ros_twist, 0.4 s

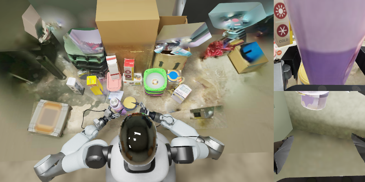R 295 60 495, 28 91 30, -95 30 -3, 87. L 353 147 364, 70 -69 -18, -69 -72 11, 70. Camera 10 -2 1609, 35 1 -94, -3 -100 -2

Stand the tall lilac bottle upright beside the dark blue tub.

right_twist: {linear: {x: -0.018, y: -0.222, z: -0.014}, angular: {x: 0.00, y: 0.00, z: 0.01}}
right_gripper: {position: 0.088}
left_twist: {linear: {x: 0.133, y: 0.106, z: -0.191}, angular: {x: 0.28, y: 0.02, z: -0.07}}
left_gripper: {position: 0.029}
